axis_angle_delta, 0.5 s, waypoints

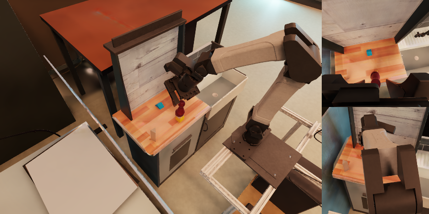R 294 100 124, 48 -8 -87, -18 -98 -1, 67. Camera -52 532 735, 48 -43 -76, -67 -74 0

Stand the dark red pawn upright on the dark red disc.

position: -3.0 1.0 6.3; rotation: 0.21 -0.82 0.53 1.5; gripper: 6.6
